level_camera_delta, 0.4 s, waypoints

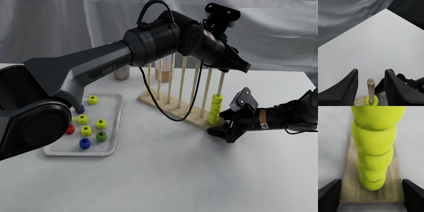R 183 501 485, -69 58 43, 54 2 84, 71. L 170 295 502, 60 57 56, 69 -1 -73, 33. Camera 513, 1 67 74, 100 -2 0

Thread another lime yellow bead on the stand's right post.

R500500500500500500492 L463462465500500501505
